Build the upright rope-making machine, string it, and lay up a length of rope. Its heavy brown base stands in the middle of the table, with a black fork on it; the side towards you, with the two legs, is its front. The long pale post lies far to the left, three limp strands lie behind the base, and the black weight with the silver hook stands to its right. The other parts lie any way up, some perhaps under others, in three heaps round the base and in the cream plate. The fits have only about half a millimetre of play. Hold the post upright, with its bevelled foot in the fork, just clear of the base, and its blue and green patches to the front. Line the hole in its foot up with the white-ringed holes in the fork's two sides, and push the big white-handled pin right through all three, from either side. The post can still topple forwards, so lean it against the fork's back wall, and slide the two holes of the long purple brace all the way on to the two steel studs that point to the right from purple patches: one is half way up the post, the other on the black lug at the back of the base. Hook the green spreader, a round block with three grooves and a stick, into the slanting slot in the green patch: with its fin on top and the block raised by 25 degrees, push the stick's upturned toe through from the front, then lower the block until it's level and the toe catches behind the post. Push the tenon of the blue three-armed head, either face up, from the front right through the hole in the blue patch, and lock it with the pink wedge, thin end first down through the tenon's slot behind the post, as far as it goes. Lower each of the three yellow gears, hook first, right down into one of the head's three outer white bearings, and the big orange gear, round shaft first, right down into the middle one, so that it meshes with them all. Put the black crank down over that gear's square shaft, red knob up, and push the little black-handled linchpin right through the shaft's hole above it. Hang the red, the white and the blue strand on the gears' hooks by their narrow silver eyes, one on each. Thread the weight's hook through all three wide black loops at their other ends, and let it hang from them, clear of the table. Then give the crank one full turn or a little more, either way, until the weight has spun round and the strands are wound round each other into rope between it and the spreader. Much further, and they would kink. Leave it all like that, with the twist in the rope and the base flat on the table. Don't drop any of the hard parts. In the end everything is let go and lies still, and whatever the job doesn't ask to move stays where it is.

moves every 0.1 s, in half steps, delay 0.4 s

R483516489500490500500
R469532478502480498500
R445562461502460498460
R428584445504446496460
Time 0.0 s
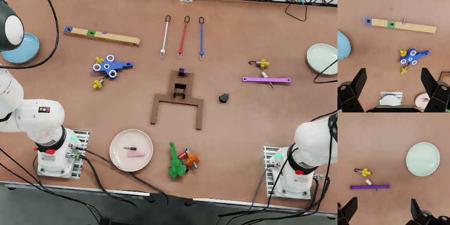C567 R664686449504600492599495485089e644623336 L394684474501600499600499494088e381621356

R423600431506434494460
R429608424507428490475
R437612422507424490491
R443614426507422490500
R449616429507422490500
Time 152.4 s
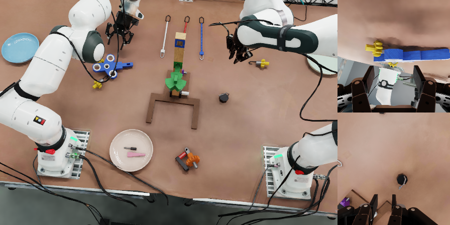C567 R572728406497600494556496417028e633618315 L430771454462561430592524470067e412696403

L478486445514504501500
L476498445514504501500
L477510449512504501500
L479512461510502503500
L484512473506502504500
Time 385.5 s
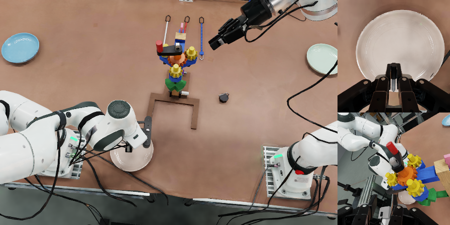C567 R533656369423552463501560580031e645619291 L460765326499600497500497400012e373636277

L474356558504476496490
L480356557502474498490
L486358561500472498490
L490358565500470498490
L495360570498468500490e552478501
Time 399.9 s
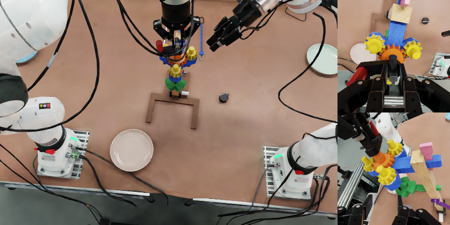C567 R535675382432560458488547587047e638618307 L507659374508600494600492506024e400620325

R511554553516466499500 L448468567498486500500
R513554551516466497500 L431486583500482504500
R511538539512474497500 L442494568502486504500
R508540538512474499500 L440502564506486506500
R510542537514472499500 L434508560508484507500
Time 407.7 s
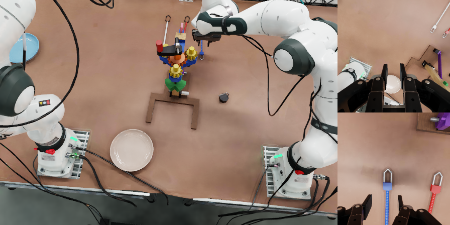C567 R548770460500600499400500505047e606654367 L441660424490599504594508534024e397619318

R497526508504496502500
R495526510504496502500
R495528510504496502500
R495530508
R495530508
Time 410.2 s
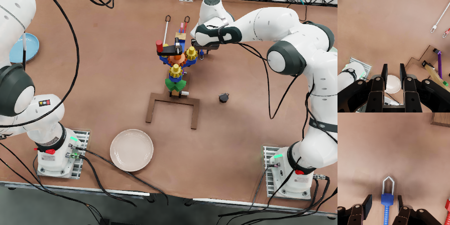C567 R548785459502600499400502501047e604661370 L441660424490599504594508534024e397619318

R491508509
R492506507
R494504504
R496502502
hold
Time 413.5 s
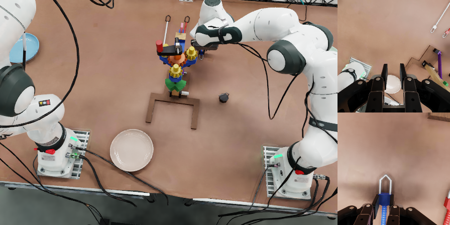C567 R547787460500600500400500503022e605663372 L441660424490599504594508534024e397619318

R500452498
R500438496
R500434496
R500436494
R497458492
R497478490
R495494490
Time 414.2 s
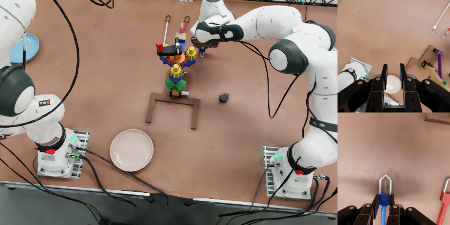C567 R547780461500600500400500503022e606660370 L441660424490599504594508534024e397619318

R495504490
R495504492
R494502494
R494500496
R492498497
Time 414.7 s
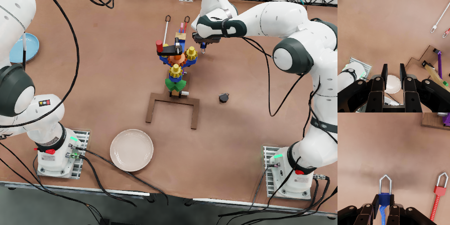C567 R548774461501600500400501503022e607656369 L441660424490599504594508534024e397619318

R492498497
R494498498
R496500498
hold
hold
hold
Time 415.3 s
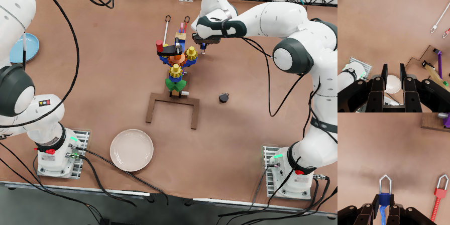C567 R548775460501600500400501503022e607656369 L441660424490599504594508534024e397619318

hold
hold
hold
hold
hold
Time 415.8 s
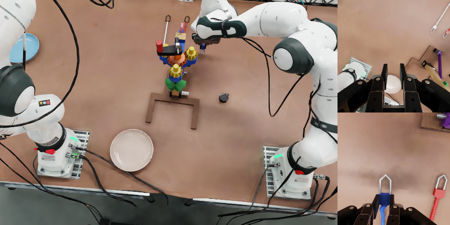C567 R547775460500600500400500503022e607656369 L441660424490599504594508534024e397619318

hold
R510476497496502502490
R520454495492506505490
R537414486482510507490
R550382475473514510490
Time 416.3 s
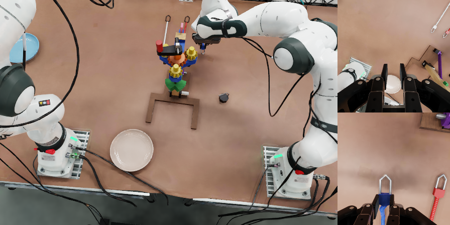C567 R547775460499600500400499503022e608656369 L441660424490599504594508534024e397619318

R558362460465516514490
R555352452461518519490
R548356443457522521490
R540362437453524521490e566466492
R529372428449526523490e562476496
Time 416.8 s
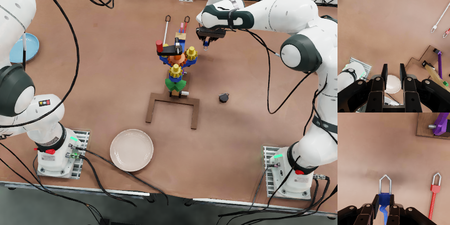C567 R552764458494599491401495509022e612651367 L441660424490599504594508534024e397619318

R523376422446528526490
R515382415444532526490
R508384409442534526490
R496392400439534524490
R489400390437534524490
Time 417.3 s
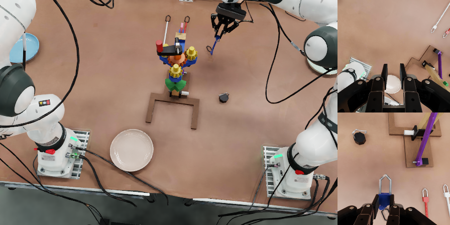C567 R560734444473589463405483527022e625641363 L441660424490599504594508534024e397619318

R478412383439532522490
R472422380441530520490
R460434372443530518490
R449440367443530518490
R435450366445528518490
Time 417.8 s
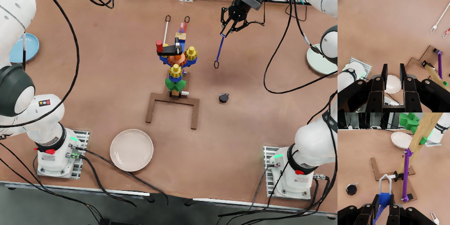C567 R559713426447562442417479552022e633636358 L441660424490599504594508534024e397619318

R427460366449526515490
R418472373455522513490
R410482382458520509490
R414492403468518504490
R421496421476514502490
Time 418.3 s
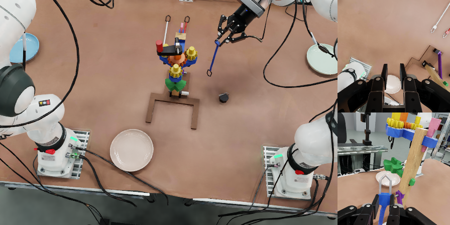C567 R547701404429530436431487571022e635629349 L441660424490599504594508534024e397619318

R434496442486508497490
R443492458492504497490
R463490478496502496490
R478488493498502496490
R490488503498502496490
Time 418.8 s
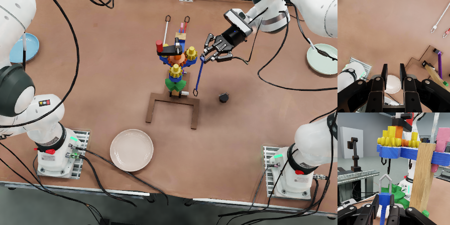C567 R531700384422512439438496579022e632625340 L441660424490599504594508534024e397619318

R494488506496502496490
R494488506496502496490
R494488506496502496490
R496488506
R496490504
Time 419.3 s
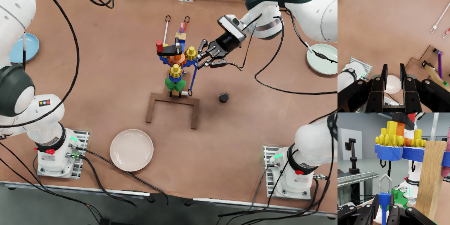C567 R527701381421512439439496579022e631624338 L441660424490599504594508534024e397619318

R498494504
R498496504
R498500504
hold
hold
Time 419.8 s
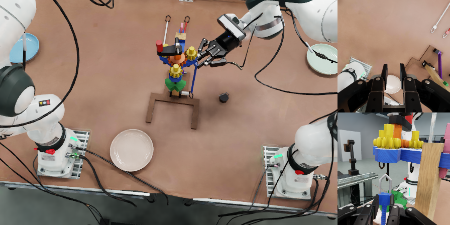C567 R527699381421512440439498579022e631623337 L441660424490599504594508534024e397619318

hold
hold
hold
hold
hold
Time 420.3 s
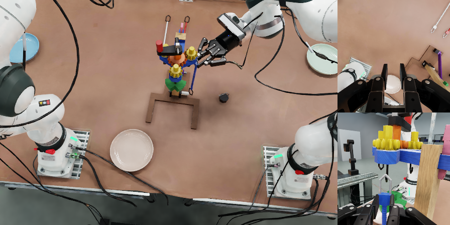C567 R526699381421513440439499580022e631623337 L441660424490599504594508534024e397619318

hold
hold
hold
hold
hold
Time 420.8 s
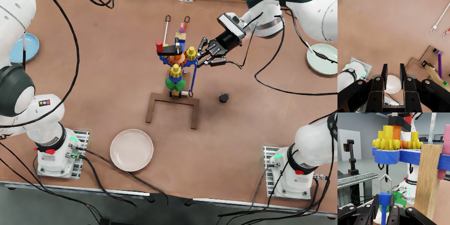C567 R526699381421512440439499580022e631623337 L441660424490599504594508534024e397619318

hold
hold
hold
hold
hold
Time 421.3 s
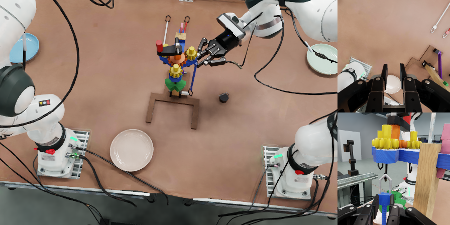C567 R526699382421512440439499580022e631624337 L441660424490599504594508534024e397619318

hold
R500496494504500496490
R497494492505502492490
R497492490507502490490
R497492488509502485490
R499490484511502483490
R501490482511502481490
R501494480511502483490
R503498478509502483490
R502506476507502486490
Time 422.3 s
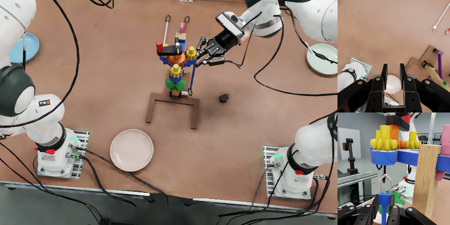C567 R525698382421515441440498580022e630623336 L441660424490599504594508534024e397619318

R502510476505502488490
R500512474505500490490
R500512476503500492490
R498510476503500492490
R497510478503502492490
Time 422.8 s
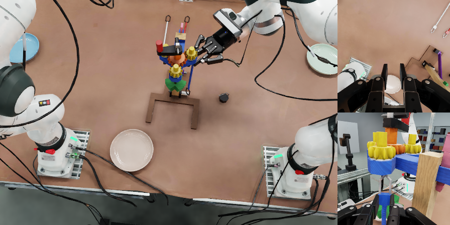C567 R522696380421521442441498580022e630621331 L441660424490599504594508534024e397619318

R501508482501502492490
R503508484502502494490
R507506488502504494490
R507506488502504494490
R507504488502504494490
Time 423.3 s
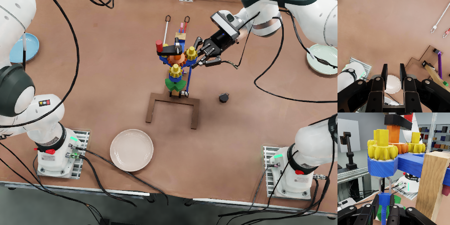C567 R521696378422522442440498580022e629621330 L441660424490599504594508534024e397619318

R507504488502502494490
R507502490
R505500492
R504500496
hold
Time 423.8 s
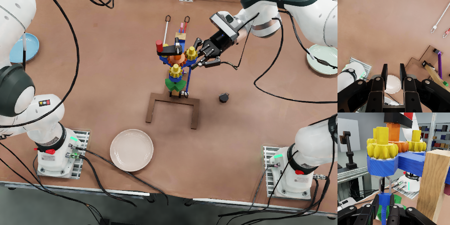C567 R521697377422523442440499580022e629621329 L441660424490599504594508534024e397619318

hold
R500500504
R500500504
R500500504
hold
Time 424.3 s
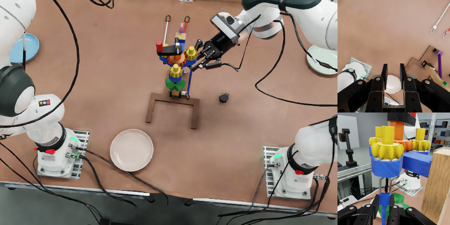C567 R521697376422526443441500581022e629620326 L441660424490599504594508534024e397619318

hold
hold
hold
hold
R498504502
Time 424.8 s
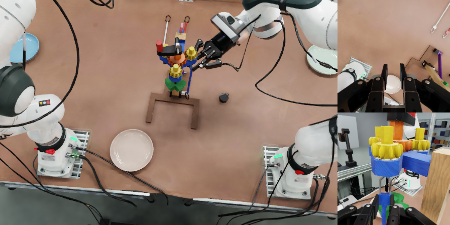C567 R521697376422526443441500581022e629620326 L441660424490599504594508534024e397619318

R498510502
R500514502
R500518502
R500520504
R500522504
R500524504
R500526504
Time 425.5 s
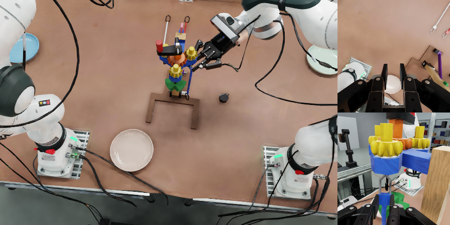C567 R521698376422525443441501581022e629621328 L441660424490599504594508534024e397619318

R500528504
R500528504506500502490
R500528502506498502490
R502528502506498502490
R502528500
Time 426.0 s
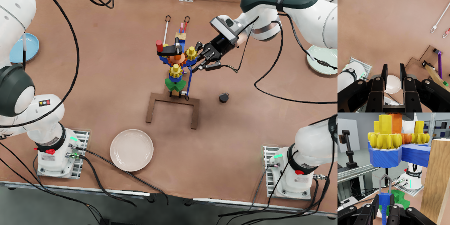C567 R521701376422524442441502581022e629621330 L441660424490599504594508534024e397619318

R502528500
R502528500506500500490
R500500500500500500490
hold
hold
